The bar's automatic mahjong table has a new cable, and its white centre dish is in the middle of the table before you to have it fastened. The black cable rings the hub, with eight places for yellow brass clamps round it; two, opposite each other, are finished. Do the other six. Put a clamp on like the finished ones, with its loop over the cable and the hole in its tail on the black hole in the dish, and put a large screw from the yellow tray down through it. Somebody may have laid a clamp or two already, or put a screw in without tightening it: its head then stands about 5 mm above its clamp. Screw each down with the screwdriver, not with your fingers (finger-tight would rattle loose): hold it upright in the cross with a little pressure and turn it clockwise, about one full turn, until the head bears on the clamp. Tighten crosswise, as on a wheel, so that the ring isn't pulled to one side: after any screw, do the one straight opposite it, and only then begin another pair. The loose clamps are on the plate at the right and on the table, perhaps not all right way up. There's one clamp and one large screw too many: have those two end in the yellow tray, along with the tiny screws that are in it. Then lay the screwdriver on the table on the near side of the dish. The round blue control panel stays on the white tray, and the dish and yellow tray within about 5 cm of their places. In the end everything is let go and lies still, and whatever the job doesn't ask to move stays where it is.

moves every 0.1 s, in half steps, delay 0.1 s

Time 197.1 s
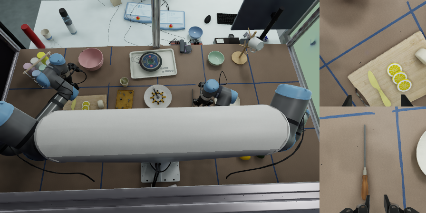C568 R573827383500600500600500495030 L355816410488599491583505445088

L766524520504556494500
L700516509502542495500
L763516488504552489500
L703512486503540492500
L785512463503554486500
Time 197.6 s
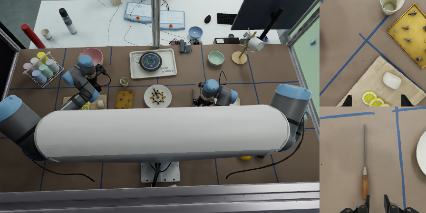C568 R573828383500600500600500495030 L397820412491599496564503423088

L725506466503542488500
L765502443503550486500
L700500453503538488500
L708496442503538486500
L671494447502532488500
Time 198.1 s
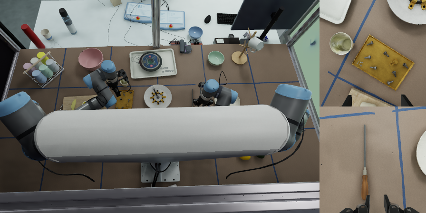C568 R573828383500600500600500495030 L428821406496600499546501411088

L626494458500522491500
L582494473501514493500
L545496483501508497500
L523496492
L514498496
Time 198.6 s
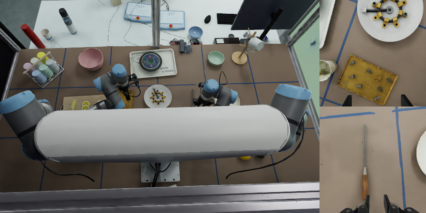C568 R573828383500600500600500495030 L443820401500600500538500407088

L507498497
L504498498
hold
hold
hold
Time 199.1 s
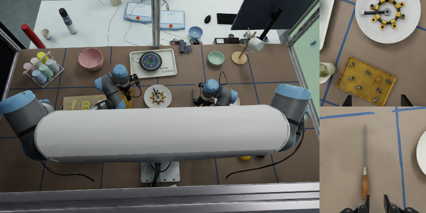C568 R573828383500600500600500495030 L444820400500600500537500407088

hold
L497514497494494502500
L489548490481476511500
L482590473462450523500
L474628455442420538500
L475646437429396553500
L480644424423378564500
L491624419426374569500
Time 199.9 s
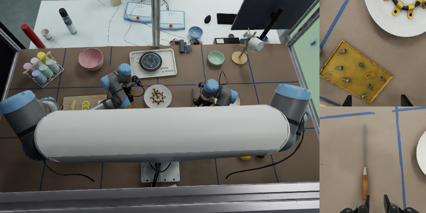C568 R573828383500600500600500495030 L441836395488595472568488428088

L502596425434382568500
L508566442449406557500
L509540461466436541500
L507522477481462526500
L503512488490480513500
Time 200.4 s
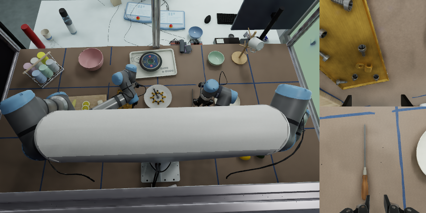C568 R573828383500600500600500495030 L441848386484578440596498472088

L502506495496490506500
L501504497
hold
hold
hold
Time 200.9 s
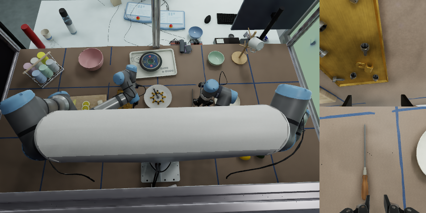C568 R573827383500600500600500495030 L442849385485577438597500477088

hold
hold
hold
L500506500500502500460
L500512500500502500460
L500516500500502500460
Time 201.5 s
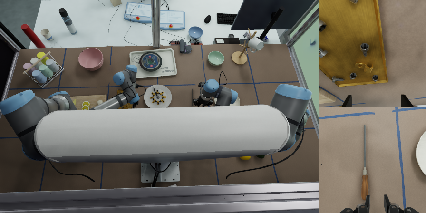C568 R573827383500600500600500495030 L442849385485577438597500477088

L500518500
L500520500500500500460
L500518500500500500465
L498518501500498500477
L500516500500498500476
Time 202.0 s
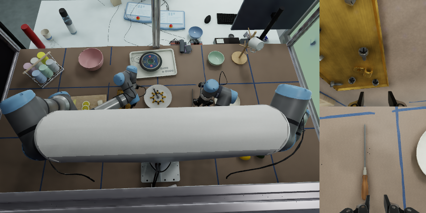C568 R573827383500600500600500495030 L442852385485577438597500476037

L500514500500498500487
L499514498
L497512499
L497512499
L497510499
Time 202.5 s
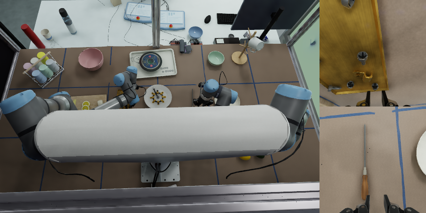C568 R573827383500600500600500495030 L442854385485577438597500477024

L497510499
L497510499
L497510499
L497510499
L497510499
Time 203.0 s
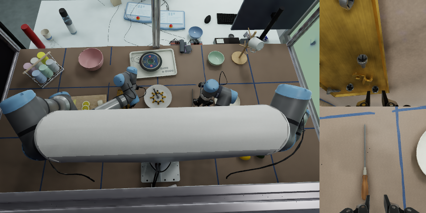C568 R573827383500600500600500495030 L442855385485577438597500477024

L497508499
L497508499
L497508499
L497508499
L497506499
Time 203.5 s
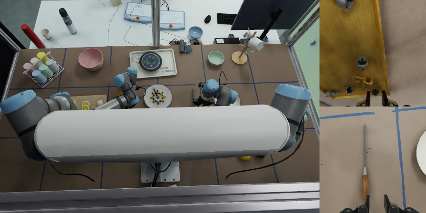C568 R573827383500600500600500495030 L442856385485577438597500477024

L497504499
hold
hold
hold
L498502501498500501476
L498500501498500501476
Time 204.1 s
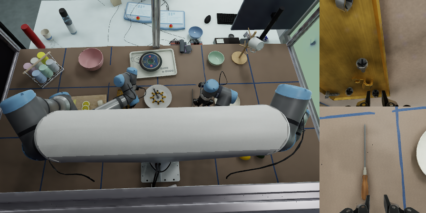C568 R573827383500600500600500495030 L441857385485577437597500477024

L500500500500500500476
hold
L503496501500500500488
L503496501500500500488
L503466501500500500488
L503434501
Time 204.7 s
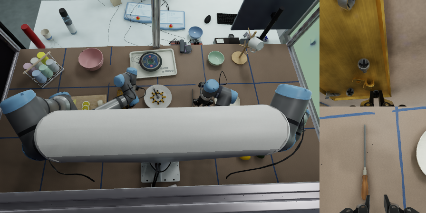C568 R573827383500600500600500495030 L441857385485576437597500477012

L518404507516494502490
L532382514529488502490
L561372524544482505490
L584368533553478506490
L604364540557476506490
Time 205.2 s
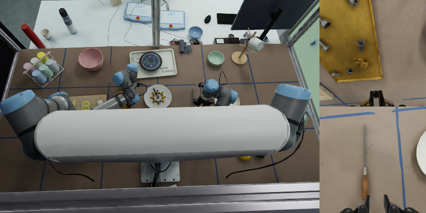C568 R573827383500600500600500495030 L447841386487583446598504482012

L617362543560474507490
L593394534545480504490
L599394533547480503490
L603392536548480505490
L582416528538484503490
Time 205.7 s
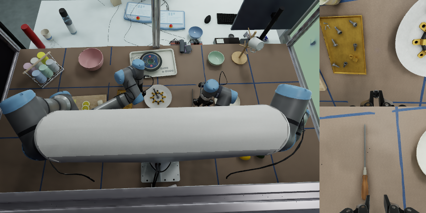C568 R573827383500600500600500495030 L462823392489595469599510495012

L559438520528488503490
L535464511516492502490
L518482505509496500490
L508492503
L503498501
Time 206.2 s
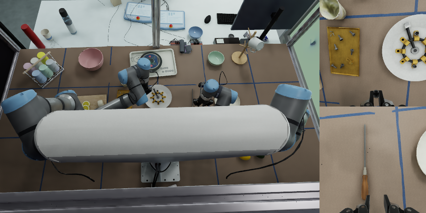C568 R573827383500600500600500495030 L470816395489597480599512502012

hold
hold
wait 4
L499506503
L507518510505498507490
L518536521514494511490
